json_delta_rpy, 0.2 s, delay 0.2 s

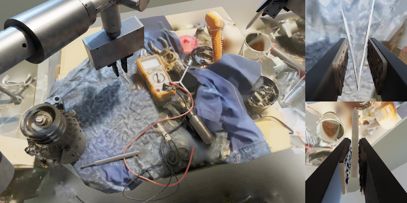R 581 -197 267, 48 -12 -87, 68 68 28, 7. L 638 170 73, 5 1 -100, 30 -95 1, 20. Camera 196 187 647, 47 -13 -87, -26 -97 0

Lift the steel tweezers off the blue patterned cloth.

{"right": {"position": {"x": 11.7, "y": -31.1, "z": -33.9}, "rotation": {"roll": -2.3, "pitch": 5.7, "yaw": -3.0}, "grip": 0.00}, "left": {"grip": 0.23}}
